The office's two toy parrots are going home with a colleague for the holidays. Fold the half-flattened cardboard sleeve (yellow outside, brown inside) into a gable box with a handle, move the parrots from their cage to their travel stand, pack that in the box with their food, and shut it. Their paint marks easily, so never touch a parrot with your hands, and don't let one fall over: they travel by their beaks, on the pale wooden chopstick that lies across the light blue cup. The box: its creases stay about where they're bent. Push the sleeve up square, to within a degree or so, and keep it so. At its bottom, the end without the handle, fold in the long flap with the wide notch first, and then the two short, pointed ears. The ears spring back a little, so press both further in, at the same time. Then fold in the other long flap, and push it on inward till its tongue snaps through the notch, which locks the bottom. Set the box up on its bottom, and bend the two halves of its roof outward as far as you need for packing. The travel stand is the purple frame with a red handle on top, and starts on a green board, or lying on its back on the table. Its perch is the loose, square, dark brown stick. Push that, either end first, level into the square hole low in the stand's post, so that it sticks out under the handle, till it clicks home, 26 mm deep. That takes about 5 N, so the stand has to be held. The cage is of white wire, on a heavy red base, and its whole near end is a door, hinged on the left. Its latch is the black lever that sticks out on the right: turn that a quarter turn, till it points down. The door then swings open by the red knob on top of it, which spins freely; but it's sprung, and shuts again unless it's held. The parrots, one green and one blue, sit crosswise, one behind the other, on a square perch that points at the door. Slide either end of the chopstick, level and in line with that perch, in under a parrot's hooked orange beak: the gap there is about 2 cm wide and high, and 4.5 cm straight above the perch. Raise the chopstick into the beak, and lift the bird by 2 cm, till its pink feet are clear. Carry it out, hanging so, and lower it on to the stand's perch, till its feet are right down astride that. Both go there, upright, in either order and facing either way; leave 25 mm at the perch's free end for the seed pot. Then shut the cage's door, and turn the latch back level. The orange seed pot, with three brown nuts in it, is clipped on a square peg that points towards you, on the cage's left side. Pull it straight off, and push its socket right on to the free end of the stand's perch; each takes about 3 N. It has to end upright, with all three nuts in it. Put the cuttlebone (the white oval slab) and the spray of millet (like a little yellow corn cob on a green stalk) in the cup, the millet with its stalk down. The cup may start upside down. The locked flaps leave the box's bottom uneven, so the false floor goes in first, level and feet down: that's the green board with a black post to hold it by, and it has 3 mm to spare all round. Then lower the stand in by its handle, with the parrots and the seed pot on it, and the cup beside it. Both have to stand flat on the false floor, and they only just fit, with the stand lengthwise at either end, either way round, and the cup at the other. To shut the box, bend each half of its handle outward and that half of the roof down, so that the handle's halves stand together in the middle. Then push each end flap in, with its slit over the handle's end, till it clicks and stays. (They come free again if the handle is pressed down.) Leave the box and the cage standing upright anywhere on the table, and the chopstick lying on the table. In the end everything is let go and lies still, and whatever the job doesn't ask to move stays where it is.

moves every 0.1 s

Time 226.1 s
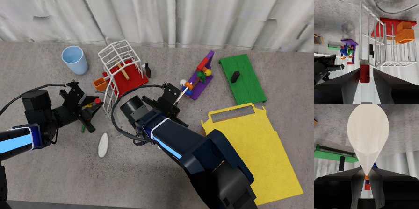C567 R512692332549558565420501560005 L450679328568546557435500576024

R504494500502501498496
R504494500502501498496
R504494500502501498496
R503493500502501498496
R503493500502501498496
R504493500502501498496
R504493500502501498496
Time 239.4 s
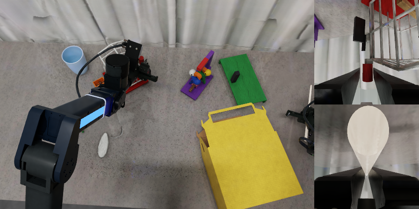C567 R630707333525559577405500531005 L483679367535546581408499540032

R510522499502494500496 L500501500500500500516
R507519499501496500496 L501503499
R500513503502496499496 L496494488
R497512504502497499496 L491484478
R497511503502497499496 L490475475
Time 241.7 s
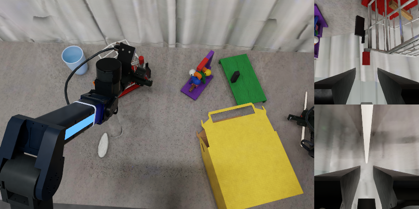C567 R633711332524558578404501529020 L479672359535547581408500539041

R497487501
R498488502
R498491502
R497491501
R497491501
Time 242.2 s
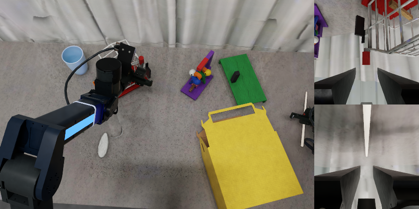C567 R633706332524558578404501529020 L479672359535547581408500539041

R498492502
R498495502
R497498501
R497498501
R498497502
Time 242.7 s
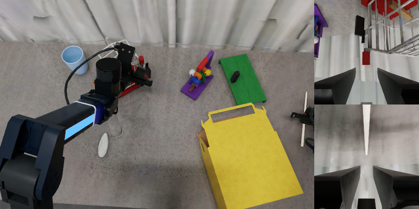C567 R633706332524559577404501529020 L479672359535547581408500539041

R498497502
R498497502
R498497502
R498497502
R498497502
R499497502
R500498502
hold
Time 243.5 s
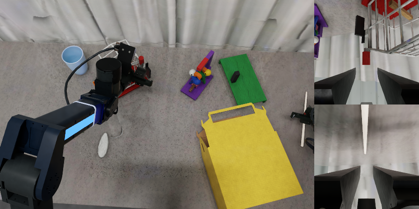C567 R632705332523558578404500528020 L479672359535547581408500539041

hold
R488490505 L499507488501494500500
R477481508500500500500 L497515475502489500500
R470476511 L496519469503485500500
R480487507 L496509483503489499500
R482489504498502501508 L494506486504488499500
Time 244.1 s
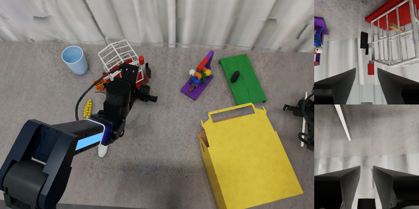C567 R623697336521556580403500526020 L480679348525546585404498529041

R479486503497503502508 L493510480504487499500
R470478509 L491518473503484499500
R480487506 L495511484502489499500
R482490504498503501500 L490511490503488499500
R479487504498504501500 L486514490503487499500
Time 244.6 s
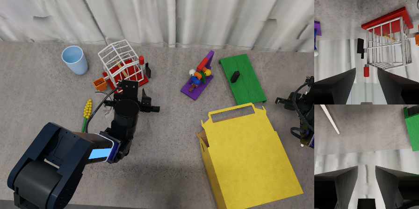C567 R614690338523559578404500528027 L478683340511541590401498513041

R470478509 L481521486502484500500
R480486505 L489513491502489500500
R483489503498502501507 L486511496502489500500
R479487504497503501507 L482514499503487500500
R470479509498502501500 L478519498502484500500
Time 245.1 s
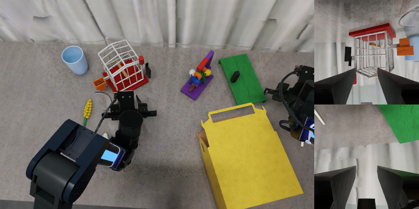C567 R601680342523560577404500529033 L471691337492538592400497493041

R480486507 L485512498501489500500
R482490505499503501500 L483510503502489500500
R477491506497505501500 L479514506503487500500
R467484510498504501500 L473519506502484500500
R479489507499503501500 L480513503501488500500
